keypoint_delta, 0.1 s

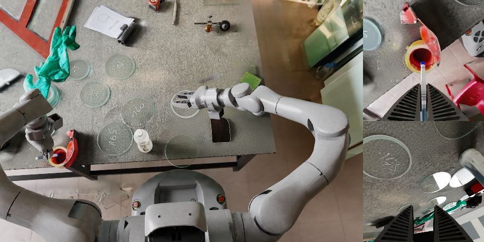R -20 1198 507, -72 64 25, -53 -29 -79, 41. L -563 1220 262, -21 93 -29, 81 -1 -59, 11. Camera 1366, 0 95 32, 100 0 0

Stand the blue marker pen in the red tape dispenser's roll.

R500500500503501504498499497 L500505499491499507508499494
